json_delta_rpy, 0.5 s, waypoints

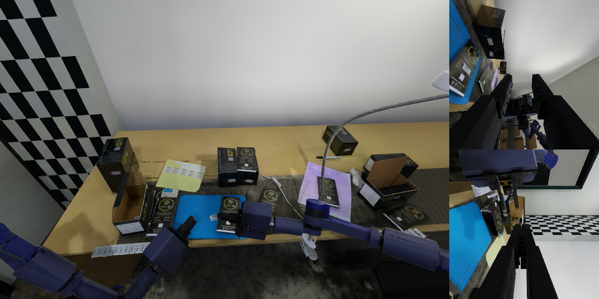R 515 10 176, 14 99 0, 0 0 100, 1. L 512 110 147, 80 -56 21, -10 21 97, 21. Base. Camera 170 0 744, 77 0 -64, 1 -100 1

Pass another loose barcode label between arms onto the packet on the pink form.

{"right": {"position": {"x": 0.1, "y": 0.0, "z": 0.1}, "grip": 0.00}, "left": {"position": {"x": -55.2, "y": 94.4, "z": -99.5}, "rotation": {"roll": 10.2, "pitch": 5.4, "yaw": 36.3}, "grip": 0.27}, "base": {"forward": -0.2, "left": 0.0, "turn_left": 0.0}}
